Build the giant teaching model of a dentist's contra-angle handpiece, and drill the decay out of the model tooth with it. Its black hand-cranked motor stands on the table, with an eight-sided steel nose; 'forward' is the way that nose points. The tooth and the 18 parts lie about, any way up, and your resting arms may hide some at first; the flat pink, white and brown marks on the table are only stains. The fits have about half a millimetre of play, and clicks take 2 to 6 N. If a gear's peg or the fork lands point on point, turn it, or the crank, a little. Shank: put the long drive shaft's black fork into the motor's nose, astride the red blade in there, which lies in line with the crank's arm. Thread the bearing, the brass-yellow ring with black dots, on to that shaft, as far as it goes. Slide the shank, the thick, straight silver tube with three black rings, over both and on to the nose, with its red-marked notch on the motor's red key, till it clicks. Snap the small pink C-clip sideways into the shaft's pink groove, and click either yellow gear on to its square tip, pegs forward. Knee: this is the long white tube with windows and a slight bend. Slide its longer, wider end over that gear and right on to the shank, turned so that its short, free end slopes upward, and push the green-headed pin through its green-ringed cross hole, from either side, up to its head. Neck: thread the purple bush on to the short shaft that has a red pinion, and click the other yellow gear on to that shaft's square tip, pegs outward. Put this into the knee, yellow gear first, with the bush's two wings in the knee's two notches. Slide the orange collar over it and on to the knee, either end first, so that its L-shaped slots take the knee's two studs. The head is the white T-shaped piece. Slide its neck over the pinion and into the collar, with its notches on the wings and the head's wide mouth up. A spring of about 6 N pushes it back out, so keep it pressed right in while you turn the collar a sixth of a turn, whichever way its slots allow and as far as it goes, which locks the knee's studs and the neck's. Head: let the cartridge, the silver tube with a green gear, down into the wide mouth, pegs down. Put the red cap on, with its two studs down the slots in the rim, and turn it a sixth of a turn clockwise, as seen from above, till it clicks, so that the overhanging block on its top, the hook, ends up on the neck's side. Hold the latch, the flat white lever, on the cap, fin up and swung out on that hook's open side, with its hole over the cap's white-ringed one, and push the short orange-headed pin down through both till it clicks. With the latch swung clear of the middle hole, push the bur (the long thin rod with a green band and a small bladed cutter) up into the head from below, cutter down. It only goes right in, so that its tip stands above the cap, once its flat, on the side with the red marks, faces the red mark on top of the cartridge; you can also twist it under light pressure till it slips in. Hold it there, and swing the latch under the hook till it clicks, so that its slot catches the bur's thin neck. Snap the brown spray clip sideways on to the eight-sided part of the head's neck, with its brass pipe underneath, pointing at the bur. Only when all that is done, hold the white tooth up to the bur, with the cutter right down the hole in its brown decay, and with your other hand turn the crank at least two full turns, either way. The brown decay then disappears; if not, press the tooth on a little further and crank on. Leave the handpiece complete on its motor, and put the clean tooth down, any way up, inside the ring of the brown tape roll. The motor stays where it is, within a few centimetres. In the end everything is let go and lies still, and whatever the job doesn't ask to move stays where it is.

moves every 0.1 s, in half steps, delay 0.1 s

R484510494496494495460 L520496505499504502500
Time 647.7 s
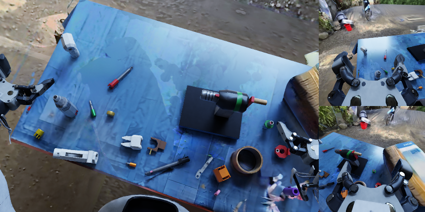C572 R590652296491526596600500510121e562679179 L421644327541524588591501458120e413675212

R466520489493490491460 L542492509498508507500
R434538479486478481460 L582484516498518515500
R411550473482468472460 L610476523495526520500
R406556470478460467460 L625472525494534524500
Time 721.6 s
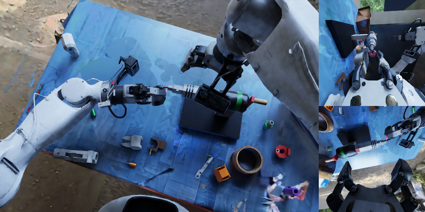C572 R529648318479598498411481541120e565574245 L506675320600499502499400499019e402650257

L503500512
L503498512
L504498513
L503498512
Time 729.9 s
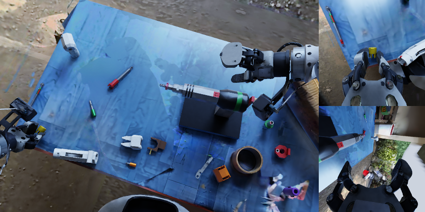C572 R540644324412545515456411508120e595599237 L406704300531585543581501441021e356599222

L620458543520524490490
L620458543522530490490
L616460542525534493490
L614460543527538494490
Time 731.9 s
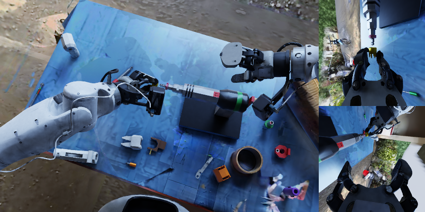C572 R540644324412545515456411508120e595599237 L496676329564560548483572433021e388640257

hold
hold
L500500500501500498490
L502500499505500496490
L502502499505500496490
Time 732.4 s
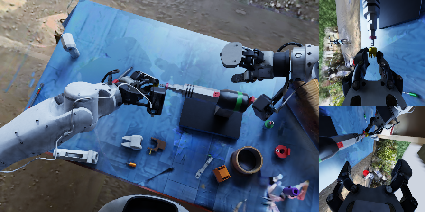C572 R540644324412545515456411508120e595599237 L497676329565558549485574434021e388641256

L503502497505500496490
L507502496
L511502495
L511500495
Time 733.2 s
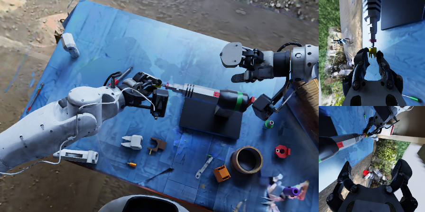C572 R540644324412545515456411508120e595599237 L499676329565556552486576436021e389642256

L500500500
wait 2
L498500501
L496500501
L496500501512500497490
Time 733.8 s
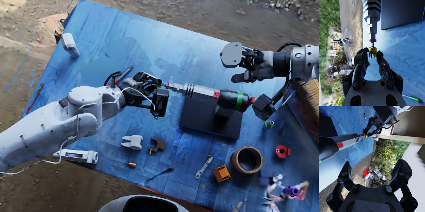C572 R540644324412545515456411508120e595599237 L499676329565556551486575436021e389643255

L496500501526498495490
L496502499529498494490
L498504499527500494490
L496504499527500494490
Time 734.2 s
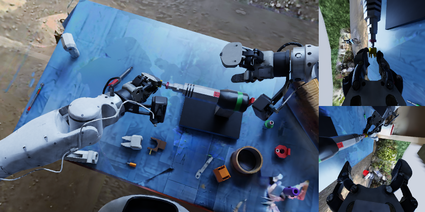C572 R540644324412545515456411508120e595599237 L499676329567542561490587452021e387644253

L496504499527500492490
L496504499527500492490
L496504499527498494490
L496506499516498498490
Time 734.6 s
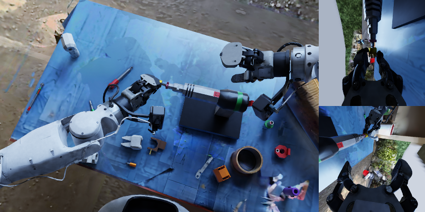C572 R540644324412545515456411508120e595599237 L498675329569524568495596471021e386646250

L499506498
hold
hold
L504500499
L510500497
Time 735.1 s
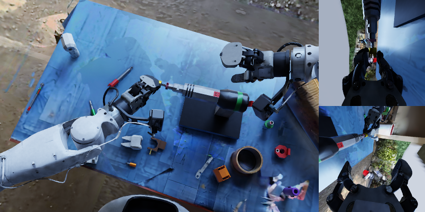C572 R540644324412545515456411508120e595599237 L499676329569523569495596473021e386647249

L510500497
L513500496
L500500500
L500500500500500500490
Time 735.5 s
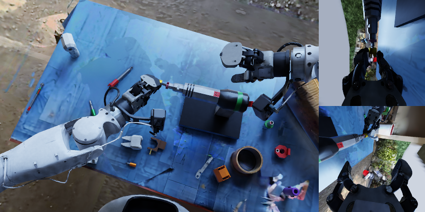C572 R540644324412545515456411508120e595599237 L499676330568523570495596473021e387647249

hold
hold
L499500498
L496500499
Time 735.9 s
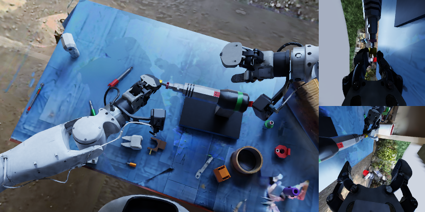C572 R540644324412545515456411508120e595599237 L499676330568523570495596473021e387648249

L496500501513500496490
L498498501525500493490
L498506499529500494490
L499506498529500494490
L499506498529500492490
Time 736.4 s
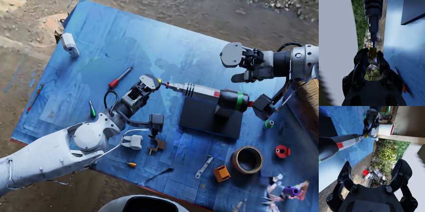C572 R540644324412545515456411508120e595599237 L498675330568504573500600494021e388650248

L500506500529500492490
L500506500515500496490
L500508500
hold
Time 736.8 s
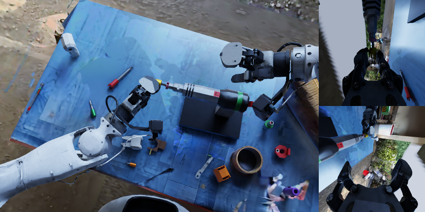C572 R540644324412545515456411508120e595599237 L498675330569492572504600506021e391653247

hold
L506500498
L511500495
L509500495
L513500494501504502490
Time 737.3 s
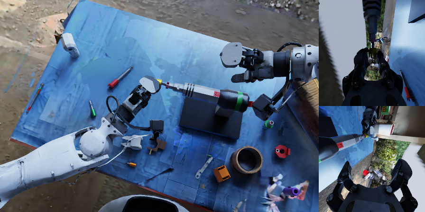C572 R540644324412545515456411508120e595599237 L499675330568492573504600507021e391653247

L518502491
L500500500500500500490
L500500500
hold
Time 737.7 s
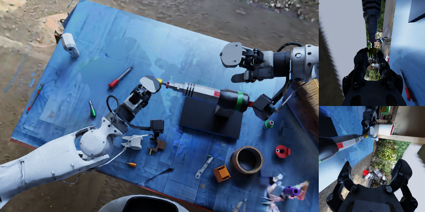C572 R540644324412545515456411508120e595599237 L499675330568492573504600507021e391653247

hold
L500500500
L496500499
L496500501485502504490
L498502501471500508490
L498498501465500510490
L500498500465500510490
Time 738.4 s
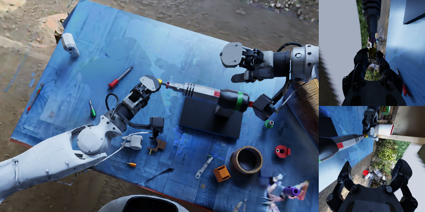C572 R540644324412545515456411508120e595599237 L499676330568508573500599489021e388650248

L500496500465502510490
L498496501465502510490
L499496502465500510490
L499496502467500509490
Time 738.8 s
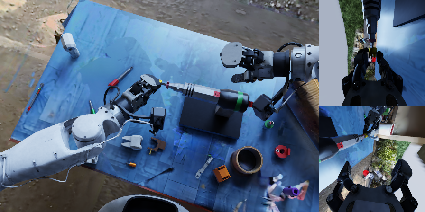C572 R540644324412545515456411508120e595599237 L499676330567531567493593463021e387646251

L499496502467500509490
L499496502465500510490
L499494502465500510490
L499494504465500510490
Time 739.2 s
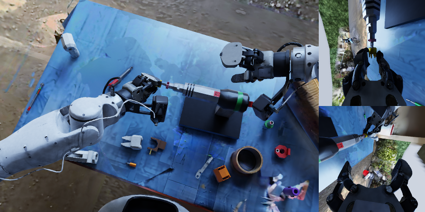C572 R540644324412545515456411508120e595599237 L498676329564552556487580441021e389644255

L499496504467500509490e529498523
L501496504467500507490e532496524
L501496504465500508490
L499496504465500510490
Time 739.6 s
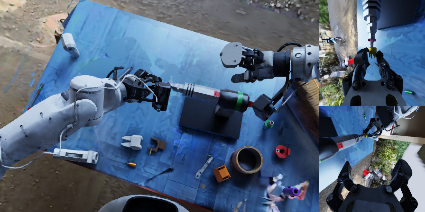C572 R540644324412545515456411508120e595599237 L498677329561569540482561422021e395642260

L499494504465500510490
L501496504465500508490
L502496506481500505490e516466527
L500496508e499476513
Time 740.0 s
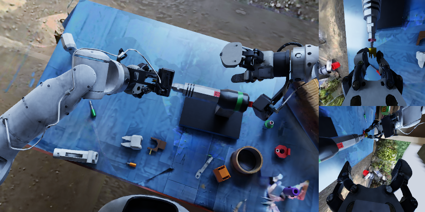C572 R540644324412545515456411508120e595599237 L499676329556579523479541411021e401638265

L497498503
hold
L504498499
L510498497499500498490
L510498497
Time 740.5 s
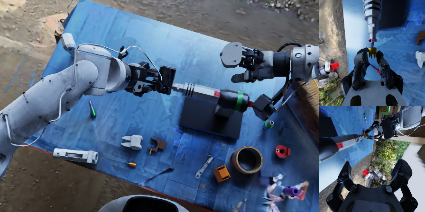C572 R540644324412545515456411508120e595599237 L499676329556580523479541411021e401635267

L513498494e494480508
L519498493499502496490e494476510
L500500500500500500490
L500500500
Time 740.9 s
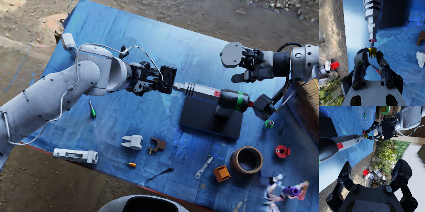C572 R540644324412545515456411508120e595599237 L499676330556580524479541411021e400633268

hold
hold
L508500498512502497490
L513500496524504491490
L512500492516502491490
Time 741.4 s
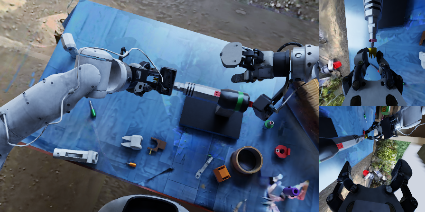C572 R540644324412545515456411508120e595599237 L499676331557576531480550416021e399633267

L515500487514504492490
L521498488523504492490e482506488
L521500486514504492490e487502491
L524500481514506492490
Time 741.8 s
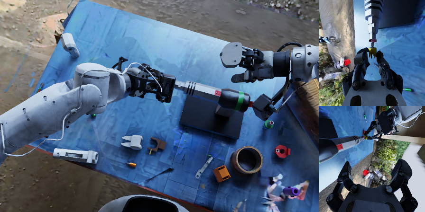C572 R540644324412545515456411508120e595599237 L500676331559569541482561423021e395635264

L528498480522508490490
L526500476514508490490
L500500500500500500490
L500500500500500500490
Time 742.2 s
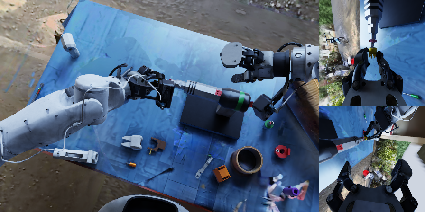C572 R540644324412545515456411508120e595599237 L500676332561563547483569429021e393636263

L503500497
L503500495
L503500497
L503500497
